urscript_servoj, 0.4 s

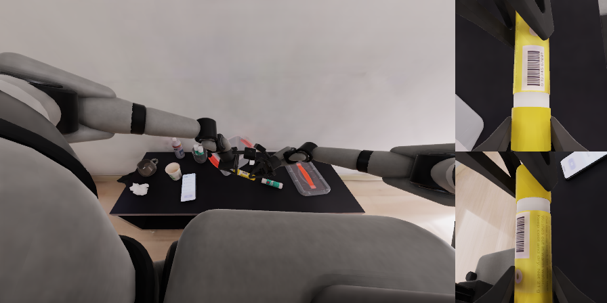R joints -45 48 -69 -90 53 13 -69, 382 -31 147, -39 86 -34, 78 12 -61, 23. L joints -77 46 -92 -112 33 30 -35, 387 37 171, -4 -37 -93, -99 12 0, 23. Torso joints 280. Base. Camera 61 60 623, 70 2 -72, 4 -100 0
servoj([-0.7883, 0.8362, -1.2032, -1.5678, 0.9199, 0.2342, -1.2033]) # right
rq_move(190) # right
servoj([-1.3362, 0.8042, -1.6050, -1.9600, 0.5713, 0.5185, -0.6135]) # left
rq_move(190) # left
set_torso([0.280])
set_base([0.000, 0.000, 0.0000])

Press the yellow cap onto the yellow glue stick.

servoj([-0.7875, 0.8364, -1.2025, -1.5681, 0.9186, 0.2335, -1.2051]) # right
rq_move(255) # right
servoj([-1.3295, 0.7846, -1.6031, -1.9581, 0.5798, 0.5348, -0.5980]) # left
rq_move(146) # left
set_base([0.000, 0.000, -0.0001])
